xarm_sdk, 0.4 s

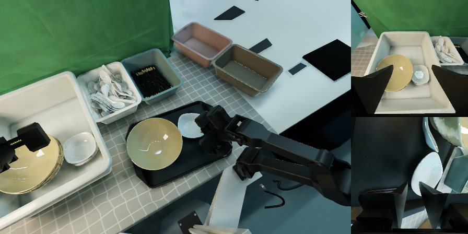R 197 -243 50, 51 14 -85, 82 23 53, 26. L 347 306 304, 76 -1 -65, 1 -100 2, 86. Camera -27 27 745, 44 -25 -86, -49 -87 0
right.set_servo_cartesian([197.4, -242.9, 50.5, 148.0, -0.1, 105.6])
right.set_gripper_position(254)
left.set_servo_cartesian([347.4, 306.4, 303.9, 178.5, -49.7, 1.6])
left.set_gripper_position(849)

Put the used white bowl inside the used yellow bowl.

right.set_servo_cartesian([206.7, -240.3, 33.1, 148.0, 0.4, 105.6])
right.set_gripper_position(280)
left.set_servo_cartesian([347.5, 306.4, 304.0, 178.5, -49.7, 1.6])
left.set_gripper_position(850)
